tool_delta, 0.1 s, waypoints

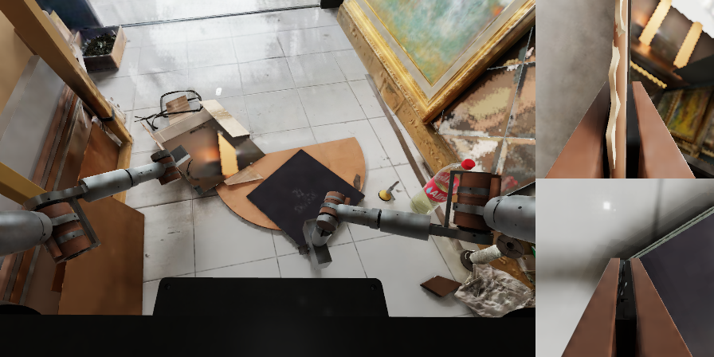R 149 929 258, -1 100 0, -21 0 98, 0. L -398 869 606, -22 86 47, 76 -15 63, 2. Base. Camera 962, -1 85 53, 100 1 0

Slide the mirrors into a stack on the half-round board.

R500500500500500500500 L502496501501500500498 B500499500
